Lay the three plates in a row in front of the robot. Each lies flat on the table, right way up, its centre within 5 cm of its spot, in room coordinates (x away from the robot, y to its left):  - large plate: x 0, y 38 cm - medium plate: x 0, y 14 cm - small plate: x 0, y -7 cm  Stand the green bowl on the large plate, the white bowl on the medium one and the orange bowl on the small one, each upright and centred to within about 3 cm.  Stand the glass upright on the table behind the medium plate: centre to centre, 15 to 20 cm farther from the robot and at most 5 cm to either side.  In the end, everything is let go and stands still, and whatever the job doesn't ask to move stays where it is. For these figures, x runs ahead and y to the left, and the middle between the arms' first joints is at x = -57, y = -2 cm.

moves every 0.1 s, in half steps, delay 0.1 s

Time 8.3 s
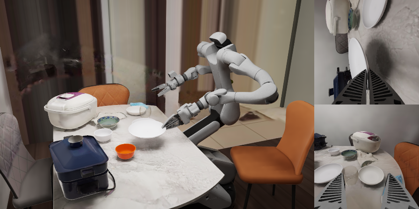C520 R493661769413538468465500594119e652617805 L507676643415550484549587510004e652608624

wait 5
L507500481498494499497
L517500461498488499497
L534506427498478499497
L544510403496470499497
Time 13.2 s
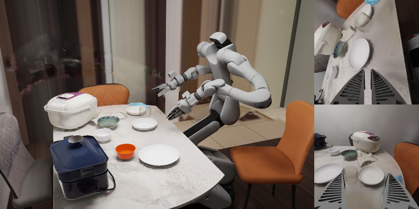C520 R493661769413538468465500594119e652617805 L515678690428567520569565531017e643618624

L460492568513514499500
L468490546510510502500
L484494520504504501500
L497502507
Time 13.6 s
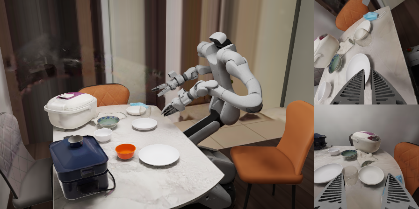C520 R493661769413538468465500594119e652617805 L508677703431564533572562530017e634624625

hold
hold
hold
L488516504501500498512
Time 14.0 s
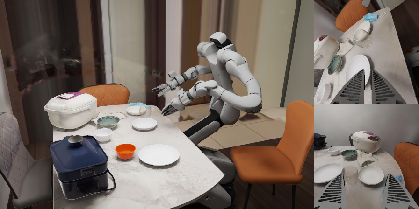C520 R493661769413538468465500594119e652617805 L508677703431564533573562530017e633625625

L475532510501500498512
L461540513500500500507
L454540515
L456532509
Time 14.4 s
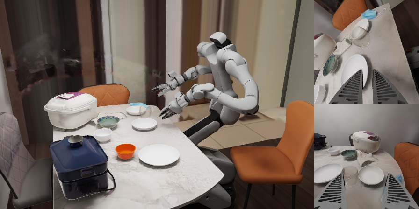C520 R493661769413538468465500594119e652617805 L504685706432566534574561530027e628630627

L462526505
L469522503
L473522503
L476520502
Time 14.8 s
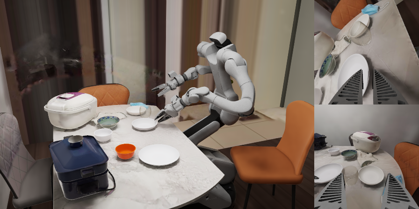C520 R493661769413538468465500594119e652617805 L497691707432565534573561530027e623634630

L476518502
L485510501
L493502502
hold
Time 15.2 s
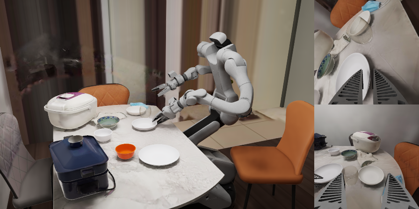C520 R493661769413538468465500594119e652617805 L494694707432565534573561530027e621635631

hold
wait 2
L500500500500500500472
L500498500500500500472
L500498500500500500489
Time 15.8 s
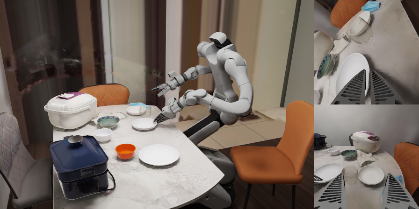C520 R493661769413538468465500594119e652617805 L494694707432565534573561530007e621635631

hold
L500482489
L499468478
L498450461
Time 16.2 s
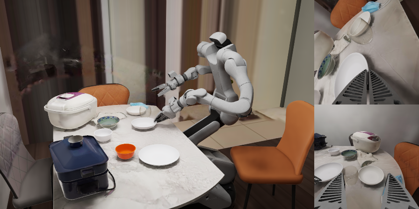C520 R493661769413538468465500594119e652617805 L494692706432565534573561530002e621634630

L500440455
L501450462
L503464474
L503484486
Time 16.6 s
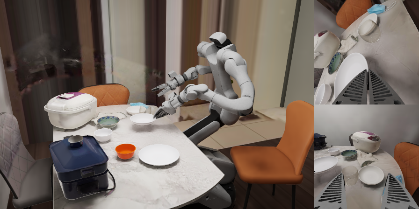C520 R493661769413538468465500594119e652617805 L493681699432565534573561530002e623629626

L502496494
hold
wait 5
L500500483500490500498
L500500466500480500498
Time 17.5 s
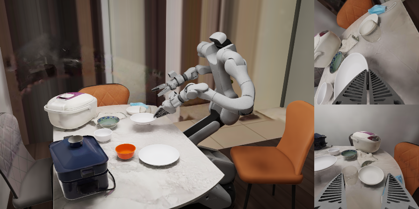C520 R493661769413538468465500594119e652617805 L494680697432565533573561531002e624628626

L497504435501464503498
L497508411501452503498
L501526400502450501498
L502536403503456499498
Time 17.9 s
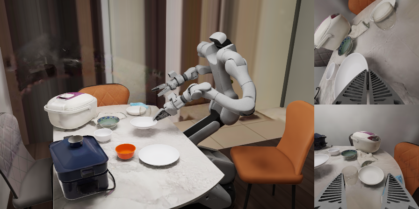C520 R493661769413538468465500594119e652617805 L493682680424564511559562551002e628632629

L502548420503472499498
L501552434500486500498
L504552472
L505546493
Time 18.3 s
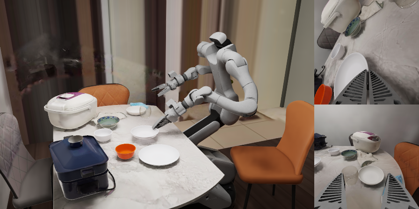C520 R493661769413538468465500594119e652617805 L493689667423564501552561559002e632636632

L500524500
L499508502
hold
hold
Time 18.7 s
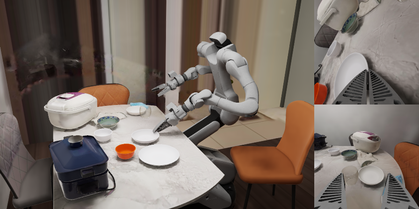C520 R493661769413538468465500594119e652617805 L493694667424565501553561559002e633636633

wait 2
L498498499500500500523
L500498500500500500523
L511488504500500500518
L522476508
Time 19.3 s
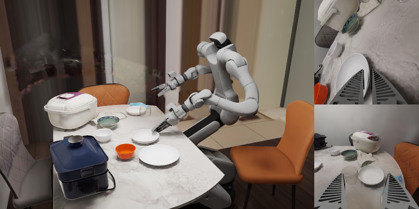C520 R493661769413538468465500594119e652617805 L493693667423564501552561559022e634636633

L533472508
L538470508
L547460505
L555448501
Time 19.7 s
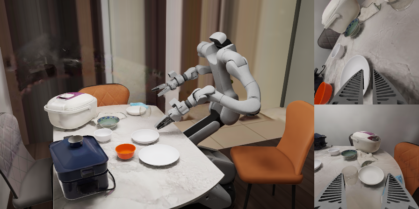C520 R493661769413538468465500594119e652617805 L498685669423563501552562559023e637634632

L532452499505498498500
L507462498508498495500
L458466493513496494500
L418464485516492497500e406524495
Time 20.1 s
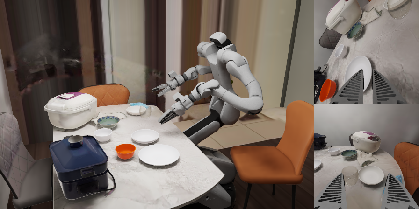C520 R493661769413538468465500594119e652617805 L502677669424565503553558562023e636631630

L384462478520490499500e380526502
L368464476522490498500
L360470476525490496500
L357476477525488495500
